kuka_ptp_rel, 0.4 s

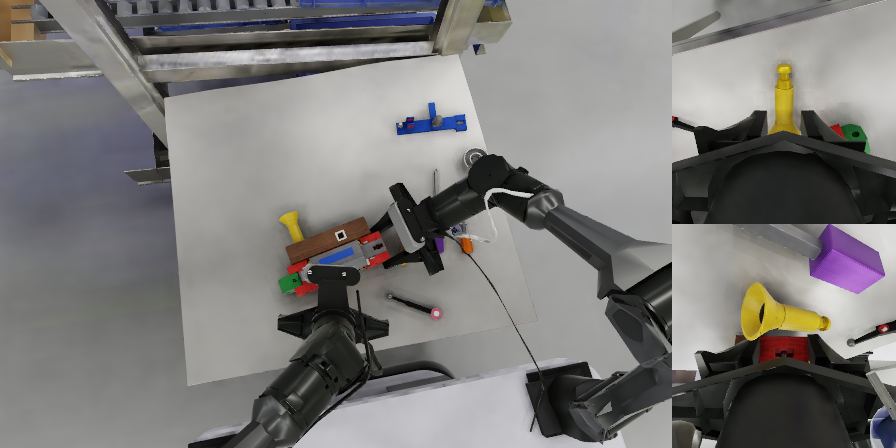R joints 16 113 -70 55 60 -115, 307 -35 22, -14 70 -70, -98 -19 1, 50. L joints -55 88 -54 14 49 -49, 209 73 40, 28 -6 -96, 24 97 0, 31. Camera 161 84 750, 27 -6 -96, -19 -98 1

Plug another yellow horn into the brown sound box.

R: PTP_REL {A1 0.00, A2 0.00, A3 0.00, A4 -0.04, A5 0.08, A6 0.00}
R: GRIP(7.7)
L: PTP_REL {A1 0.97, A2 0.84, A3 1.33, A4 -1.29, A5 -1.84, A6 -0.29}
L: GRIP(30.5)
